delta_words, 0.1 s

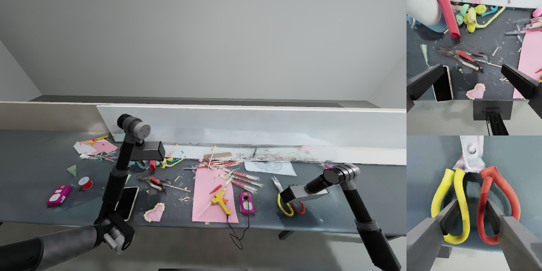R 422 680 321, -3 98 18, 99 0 15, 35. L -244 532 429, 0 98 21, 100 0 0, 82. Base. Camera 711, 0 63 77, 100 0 0

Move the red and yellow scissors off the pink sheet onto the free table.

R right 2 down 13 near 2 tipaway 0 close 35 L right 0 close 1 B500500500
